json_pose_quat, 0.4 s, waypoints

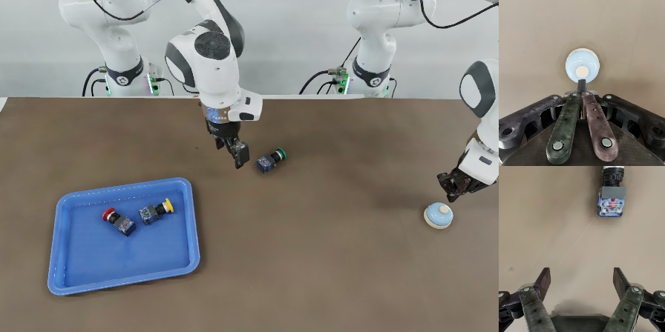R 425 -54 72, 0 6 -100, 80 60 3, 80. L 559 471 93, -1 -1 -100, 6 -100 1, 0. Camera 1040 -18 874, -59 1 -81, 1 100 1
{"right": {"position": [0.425, -0.054, 0.072], "rotation": [0.013, -0.444, -0.895, -0.026], "gripper": 0.080}, "left": {"position": [0.559, 0.471, 0.093], "rotation": [0.004, 1.000, 0.028, -0.005], "gripper": 0.000}}

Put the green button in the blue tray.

{"right": {"position": [0.397, -0.010, 0.075], "rotation": [0.003, -0.450, -0.892, -0.032]}}
